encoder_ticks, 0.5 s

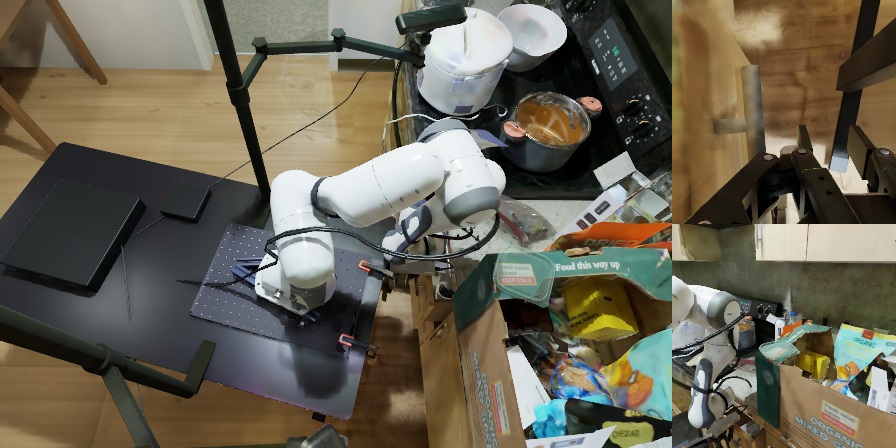R joints 26 60 5 -128 -89 156 20, 264 168 229, 6 -35 -94, -99 -15 0, 32. Camera 161 -354 1513, -12 47 -88, 97 24 0
2342,2729,2110,597,1031,3821,2280,32

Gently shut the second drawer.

2342,2732,2104,595,1024,3834,2289,32
